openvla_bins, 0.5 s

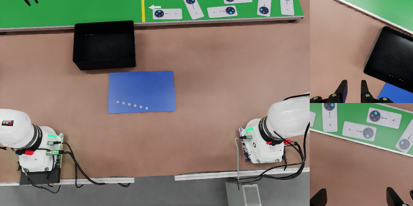R 439 -522 804, -1 28 96, 94 -31 10, 90. L -465 -389 782, -1 36 93, 89 -42 17, 24. Camera 1029, 0 -31 -95

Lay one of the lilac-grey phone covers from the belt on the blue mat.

94 125 159 136 114 96 255 156 160 147 129 118 97 67
